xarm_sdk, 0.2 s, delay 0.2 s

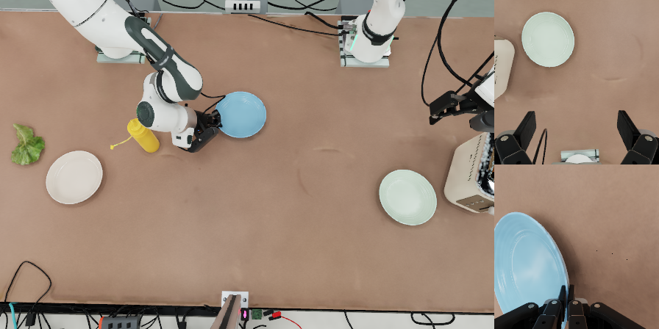R 373 -81 33, -30 49 -82, 40 -71 -58, 6. L 555 495 438, 0 -1 -100, -8 -100 0, 88. Camera 868 33 1051, -32 0 -95, -1 100 0
right.set_servo_cartesian([372.8, -80.8, 33.2, -144.6, 0.9, 30.1])
right.set_gripper_position(55)
left.set_servo_cartesian([555.4, 494.9, 437.9, 179.7, -0.1, -4.7])
left.set_gripper_position(848)

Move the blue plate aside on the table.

right.set_servo_cartesian([370.4, -86.4, 32.0, -145.1, 0.9, 29.8])
right.set_gripper_position(0)
